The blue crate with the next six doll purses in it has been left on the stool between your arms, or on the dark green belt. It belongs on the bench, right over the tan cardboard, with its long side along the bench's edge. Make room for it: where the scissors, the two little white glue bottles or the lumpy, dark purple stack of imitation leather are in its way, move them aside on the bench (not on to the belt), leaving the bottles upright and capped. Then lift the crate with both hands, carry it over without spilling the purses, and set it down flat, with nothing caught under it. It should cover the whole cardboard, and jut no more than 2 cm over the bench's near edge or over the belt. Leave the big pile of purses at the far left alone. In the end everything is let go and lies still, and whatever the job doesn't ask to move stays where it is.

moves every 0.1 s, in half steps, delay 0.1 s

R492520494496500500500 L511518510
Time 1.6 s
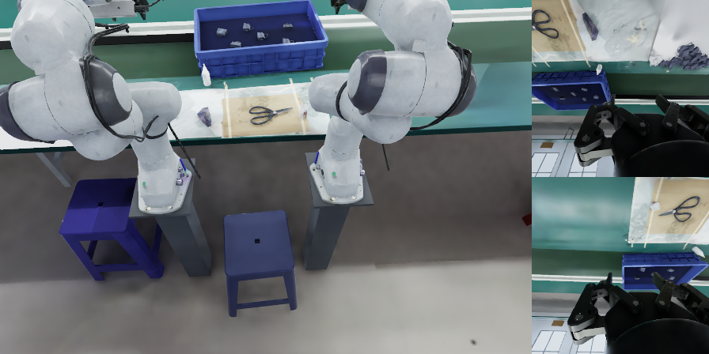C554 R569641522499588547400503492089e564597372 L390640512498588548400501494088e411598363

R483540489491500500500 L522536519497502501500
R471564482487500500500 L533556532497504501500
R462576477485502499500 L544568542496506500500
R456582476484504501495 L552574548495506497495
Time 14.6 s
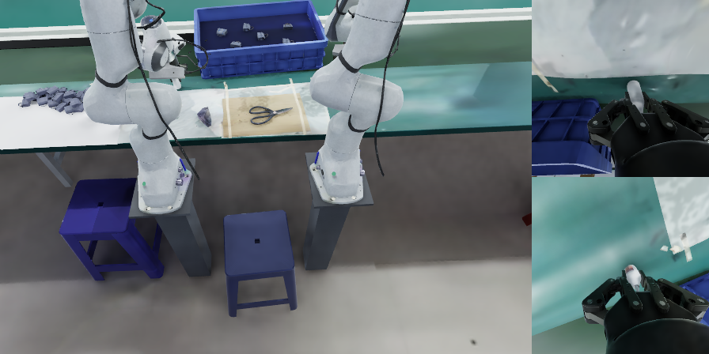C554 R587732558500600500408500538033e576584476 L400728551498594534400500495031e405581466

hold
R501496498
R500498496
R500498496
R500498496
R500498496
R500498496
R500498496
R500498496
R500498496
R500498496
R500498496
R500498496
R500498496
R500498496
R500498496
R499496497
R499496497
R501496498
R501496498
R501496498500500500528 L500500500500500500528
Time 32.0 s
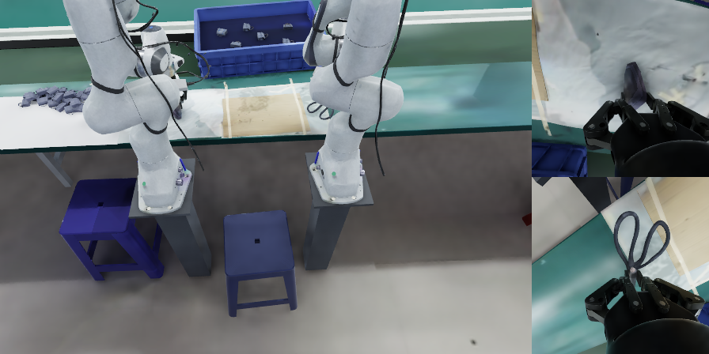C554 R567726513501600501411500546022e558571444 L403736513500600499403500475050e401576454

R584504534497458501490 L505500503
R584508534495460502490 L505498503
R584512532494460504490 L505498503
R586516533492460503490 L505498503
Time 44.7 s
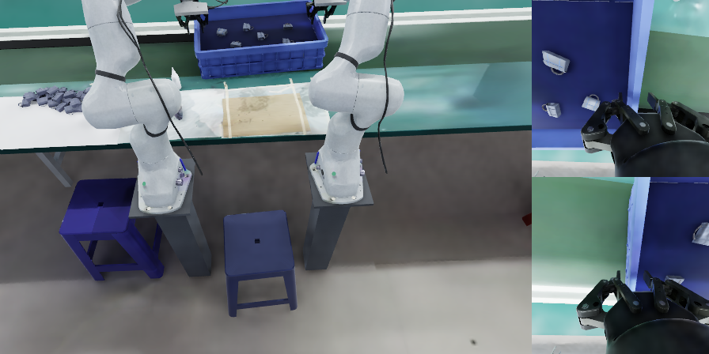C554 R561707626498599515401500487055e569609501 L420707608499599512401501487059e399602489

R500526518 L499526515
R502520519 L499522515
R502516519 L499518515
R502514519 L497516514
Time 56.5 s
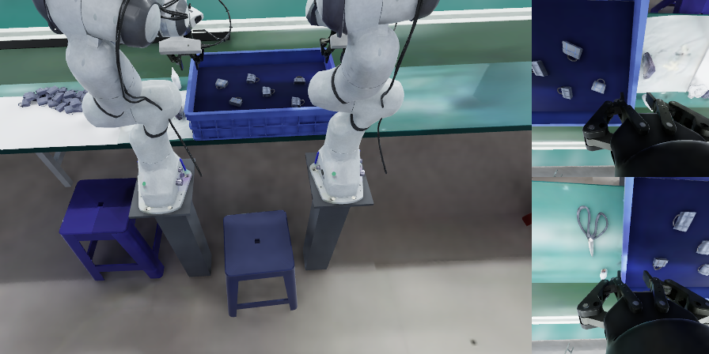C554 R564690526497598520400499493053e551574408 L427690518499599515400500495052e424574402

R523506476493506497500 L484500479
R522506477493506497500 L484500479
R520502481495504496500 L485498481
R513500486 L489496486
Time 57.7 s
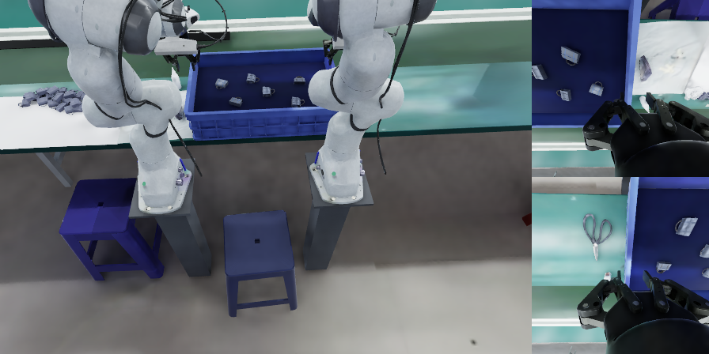C554 R567690523500599517400501495053e549575406 L425690515500599514400500496052e424576398

L505504503
L505504503
L505504503
L505502503
L505502503
L504502502
L504502502
L503502504
L503502504
L503502504
L503502504
L503500504
L502498505
L502498505
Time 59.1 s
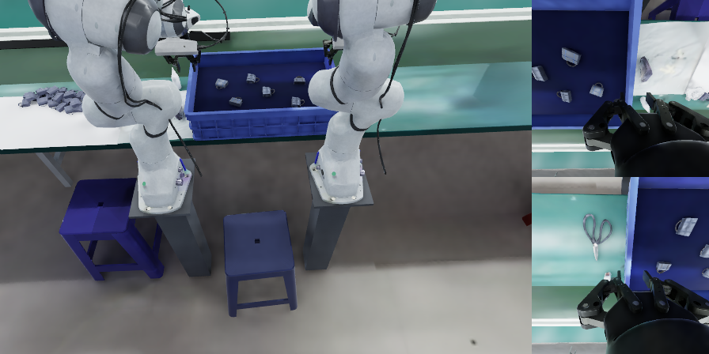C554 R567690523500599517400501495053e549575406 L425690515500599514400501496052e424576399

L500498504
hold
hold
hold
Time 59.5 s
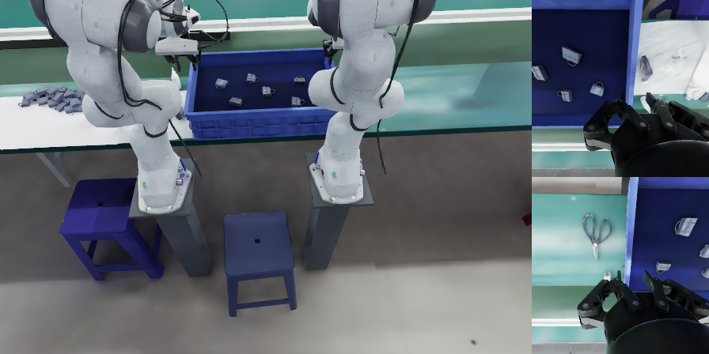C554 R567690523500599517400501495053e549575406 L425690516500599514400501496052e424575399

hold
hold
hold
hold
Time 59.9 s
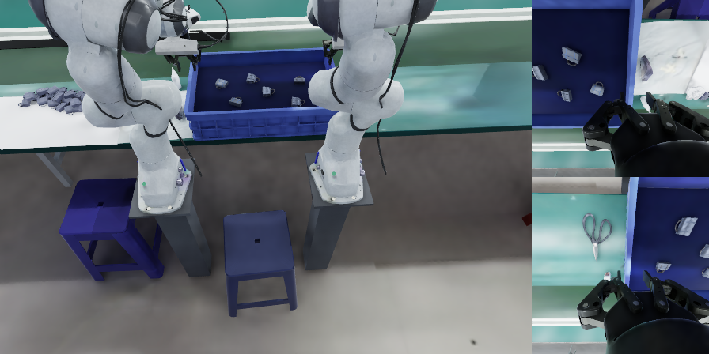C554 R567690523500599517400501495053e549575406 L425690516500599514400501496052e424575399

done
